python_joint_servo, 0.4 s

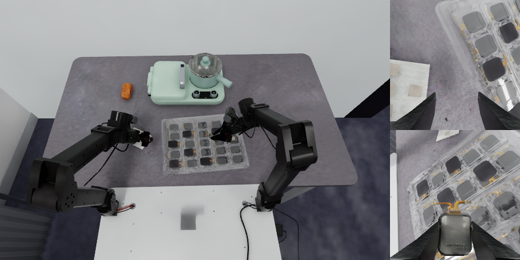R joints 10 97 57 -43 -54 -46, 271 -118 97, -8 81 -58, 82 -27 -50, 33. L joints -12 76 38 -23 23 -1, 273 174 74, 32 -48 -81, -37 -86 36, 45. Camera -145 -11 916, 48 -3 -88, -3 -100 2
right.servo_j([0.176, 1.701, 0.991, -0.747, -0.951, -0.795])
right.gripper.move(0.033)
left.servo_j([-0.205, 1.321, 0.664, -0.398, 0.405, -0.010])
left.gripper.move(0.045)

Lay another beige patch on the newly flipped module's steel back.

right.servo_j([0.170, 1.686, 1.011, -0.882, -0.744, -1.126])
right.gripper.move(0.027)
left.servo_j([-0.247, 1.318, 0.621, -0.409, 0.134, 0.179])
left.gripper.move(0.046)
